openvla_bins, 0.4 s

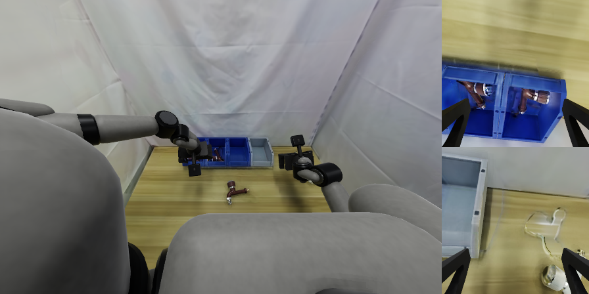R 328 46 623, 13 -17 98, 98 -12 -15, 89. L -104 57 590, 0 54 84, -99 12 -7, 89. Base. Camera 617, -1 -69 -72

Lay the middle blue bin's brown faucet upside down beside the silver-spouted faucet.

128 128 128 128 128 128 252 128 128 128 128 128 128 253 144 130 128
